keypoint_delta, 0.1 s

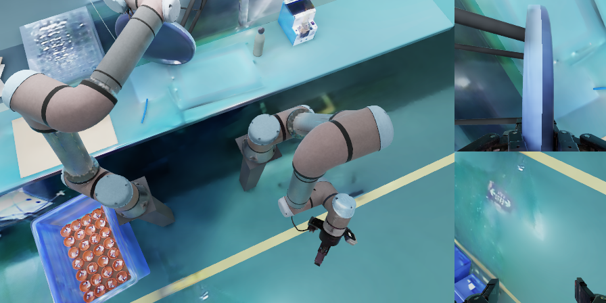R 382 1220 -33, -7 81 -59, 57 51 64, 88. L -317 882 855, -18 97 17, -18 14 -97, 32. Camera 1962, 0 95 32, 100 0 0

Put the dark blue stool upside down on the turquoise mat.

R500500500502502503497497497 L500512496507496536495504474
